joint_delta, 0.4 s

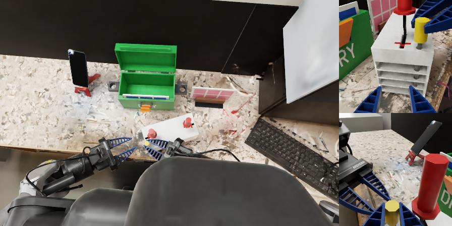R joints -9 -41 65 -112 51 0 -24, 212 96 143, 35 90 -24, 93 -36 0, 16. L joints 20 51 -28 -88 -22 -46 55, 214 169 82, 51 -82 -25, -85 -52 0, 34. Camera 125 17 914, 26 2 -97, 8 -100 0

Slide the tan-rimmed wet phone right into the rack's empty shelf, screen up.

R516513484519507479492484 L500500500500500500500501
